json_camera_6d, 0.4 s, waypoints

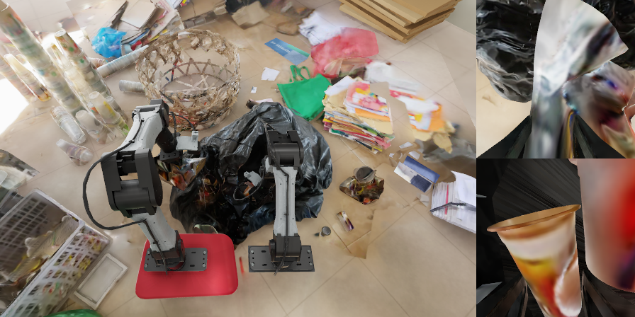R 81 181 1119, -31 55 78, 68 -44 58, 49. L -213 0 869, 17 49 86, 10 86 -51, 36. Camera 1089, 0 -51 -86
{"right": {"position": [0.081, 0.181, 1.119], "rotation": [-0.663, -0.711, 0.234, 0.681, -0.442, 0.585], "gripper": 0.049}, "left": {"position": [-0.213, 0.000, 0.869], "rotation": [0.981, -0.171, -0.096, 0.099, 0.856, -0.507], "gripper": 0.036}}

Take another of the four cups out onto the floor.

{"right": {"position": [0.081, 0.178, 1.121], "rotation": [-0.661, -0.715, 0.229, 0.682, -0.444, 0.581], "gripper": 0.037}, "left": {"position": [-0.213, 0.000, 0.869], "rotation": [0.981, -0.171, -0.096, 0.100, 0.856, -0.507], "gripper": 0.029}}
